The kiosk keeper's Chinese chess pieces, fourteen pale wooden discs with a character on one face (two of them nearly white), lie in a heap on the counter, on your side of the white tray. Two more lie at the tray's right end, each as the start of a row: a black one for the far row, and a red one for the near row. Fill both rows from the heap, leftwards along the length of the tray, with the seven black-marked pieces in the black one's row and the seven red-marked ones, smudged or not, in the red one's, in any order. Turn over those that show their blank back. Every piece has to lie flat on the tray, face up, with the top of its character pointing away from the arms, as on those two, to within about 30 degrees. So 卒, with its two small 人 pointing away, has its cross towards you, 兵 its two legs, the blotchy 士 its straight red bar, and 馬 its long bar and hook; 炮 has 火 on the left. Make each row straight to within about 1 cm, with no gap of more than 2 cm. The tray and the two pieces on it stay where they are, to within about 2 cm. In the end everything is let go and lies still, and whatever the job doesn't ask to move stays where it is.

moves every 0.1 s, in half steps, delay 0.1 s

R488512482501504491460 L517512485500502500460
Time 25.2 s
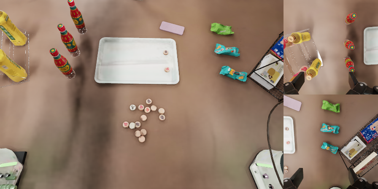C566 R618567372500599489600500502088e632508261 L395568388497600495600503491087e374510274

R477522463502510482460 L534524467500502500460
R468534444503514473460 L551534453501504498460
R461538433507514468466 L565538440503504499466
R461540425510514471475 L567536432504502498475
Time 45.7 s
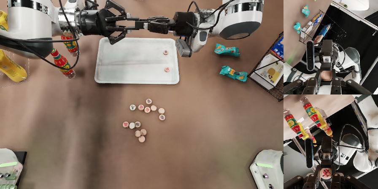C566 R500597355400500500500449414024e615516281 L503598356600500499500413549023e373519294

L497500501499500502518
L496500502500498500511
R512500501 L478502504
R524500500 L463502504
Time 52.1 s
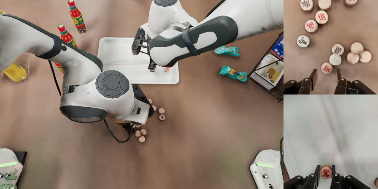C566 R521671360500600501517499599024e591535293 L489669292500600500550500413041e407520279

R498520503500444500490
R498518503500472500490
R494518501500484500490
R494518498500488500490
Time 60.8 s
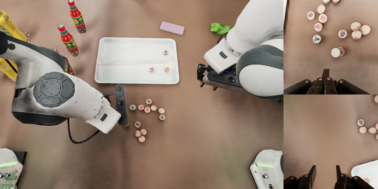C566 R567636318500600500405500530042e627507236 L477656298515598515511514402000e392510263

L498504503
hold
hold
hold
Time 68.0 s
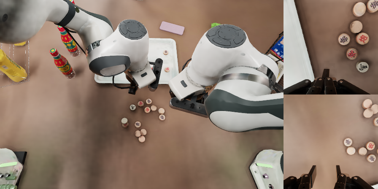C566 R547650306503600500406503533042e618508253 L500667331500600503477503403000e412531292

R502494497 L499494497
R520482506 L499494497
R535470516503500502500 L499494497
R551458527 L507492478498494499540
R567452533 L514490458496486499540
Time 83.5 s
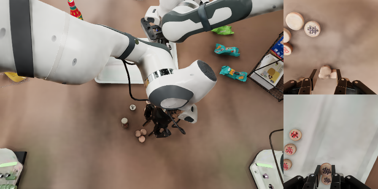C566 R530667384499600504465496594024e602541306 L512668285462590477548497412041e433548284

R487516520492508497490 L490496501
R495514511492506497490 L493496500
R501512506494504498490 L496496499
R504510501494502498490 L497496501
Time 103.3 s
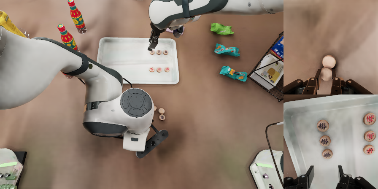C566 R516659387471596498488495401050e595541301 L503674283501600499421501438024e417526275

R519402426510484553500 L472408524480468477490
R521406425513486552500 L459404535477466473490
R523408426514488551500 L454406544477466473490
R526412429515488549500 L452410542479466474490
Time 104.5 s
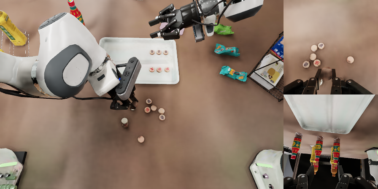C566 R513616368409541497507509401050e622518288 L499640304547586479469494405024e391512270

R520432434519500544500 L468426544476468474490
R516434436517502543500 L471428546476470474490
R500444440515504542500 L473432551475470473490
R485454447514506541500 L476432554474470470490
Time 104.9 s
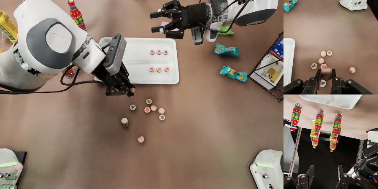C566 R512600361401511497505521402050e625516284 L497629313563575478488482402024e387509265

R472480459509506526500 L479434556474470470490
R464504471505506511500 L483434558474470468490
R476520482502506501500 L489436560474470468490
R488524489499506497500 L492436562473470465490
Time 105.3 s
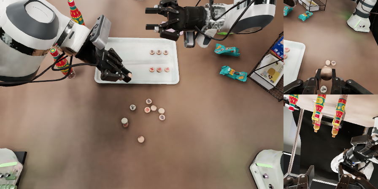C566 R507594356400498497502526404050e625516284 L495621321574564479500469405024e385509264

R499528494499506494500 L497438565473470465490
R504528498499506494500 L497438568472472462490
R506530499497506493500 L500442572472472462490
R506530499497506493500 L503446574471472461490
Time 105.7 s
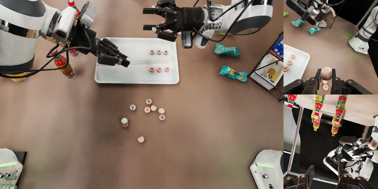C566 R506594356400497497502527404050e625516285 L494612333587546485509453412024e383509266

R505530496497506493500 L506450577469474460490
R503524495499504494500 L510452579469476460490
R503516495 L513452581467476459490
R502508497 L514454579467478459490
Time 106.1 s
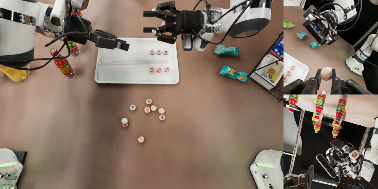C566 R506597356400499499501526403050e625516285 L494605343596528491510438422024e382510272

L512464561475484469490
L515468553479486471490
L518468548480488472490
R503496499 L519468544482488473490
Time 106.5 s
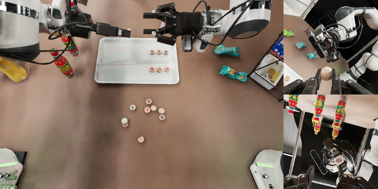C566 R506598356400500499501525403050e625516285 L496601350599514495506428431023e382512280

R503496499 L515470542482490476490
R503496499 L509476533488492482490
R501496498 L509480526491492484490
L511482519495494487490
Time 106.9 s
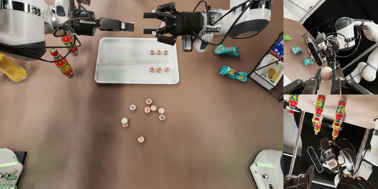C566 R506598356400500500500526403050e625516285 L499600354600506497503424436023e382514284

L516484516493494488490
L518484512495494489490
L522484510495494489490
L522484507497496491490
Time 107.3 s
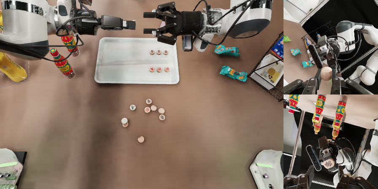C566 R506597355400500499501526403050e624516284 L500599355600504498502422437023e382515286

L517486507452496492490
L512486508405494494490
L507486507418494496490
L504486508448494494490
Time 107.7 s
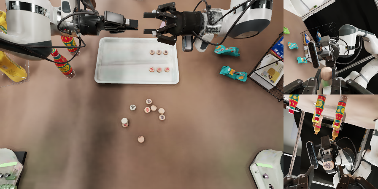C566 R506597355400500500501526403050e624516284 L502599355600502498501407464023e382516287

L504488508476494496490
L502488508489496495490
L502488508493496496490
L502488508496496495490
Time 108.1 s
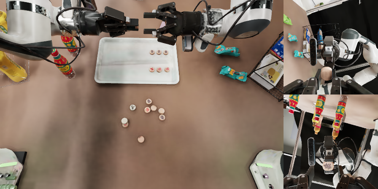C566 R506597355400500500501526403050e624516284 L502599356600502498501404473023e382516287

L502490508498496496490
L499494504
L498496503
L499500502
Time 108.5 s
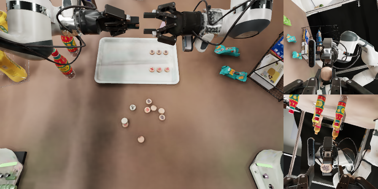C566 R506597355400500500501526403050e624516284 L502598356600500500500403475023e382516287

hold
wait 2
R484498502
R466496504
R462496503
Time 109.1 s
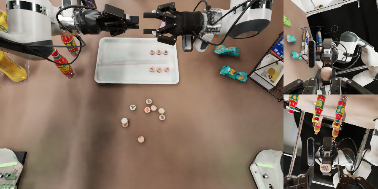C566 R505597355400500499501526403050e624516284 L502598357600500500500403475023e382516287

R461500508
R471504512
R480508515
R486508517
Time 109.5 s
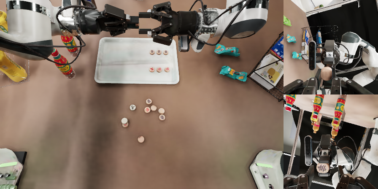C566 R502596354400500499501526403050e623516284 L502598357600500500500403475023e382516287

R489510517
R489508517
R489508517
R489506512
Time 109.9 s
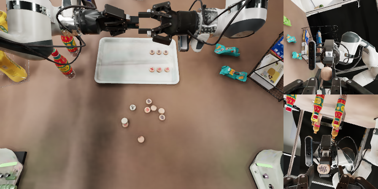C566 R502596355400500499501526403050e623516285 L502598357600500500500403475023e382516287

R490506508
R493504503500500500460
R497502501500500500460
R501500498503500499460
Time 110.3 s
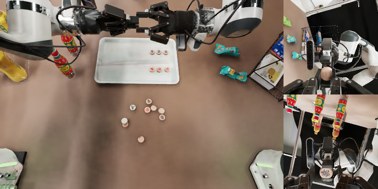C566 R500597356400500500500525403038e623517287 L502598357600500500500403474023e382516287

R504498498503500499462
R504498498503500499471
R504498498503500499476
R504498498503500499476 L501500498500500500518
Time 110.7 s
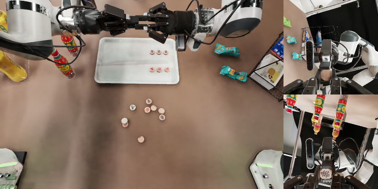C566 R500597356400500500500525403024e623518287 L502597357600500500500403474023e382516287

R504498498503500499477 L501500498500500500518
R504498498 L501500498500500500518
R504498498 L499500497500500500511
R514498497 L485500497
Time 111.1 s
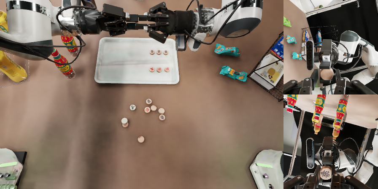C566 R500597356400500500500526403024e623518287 L502598357600500500500403474040e382516287

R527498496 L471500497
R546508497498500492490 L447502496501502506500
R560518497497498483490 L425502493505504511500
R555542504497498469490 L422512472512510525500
